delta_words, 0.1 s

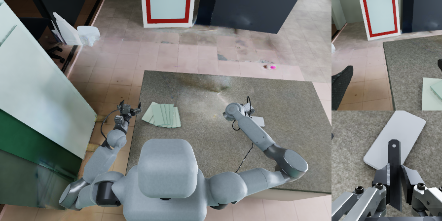R 564 1075 587, 57 79 23, 39 -2 -92, 17. L -193 961 649, 15 25 96, 99 1 -16, 100. Camera 1149, 2 86 52, 100 -2 0

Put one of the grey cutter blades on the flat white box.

R right 32 down 1 away 18 tipaway 1 cw 13 close 17
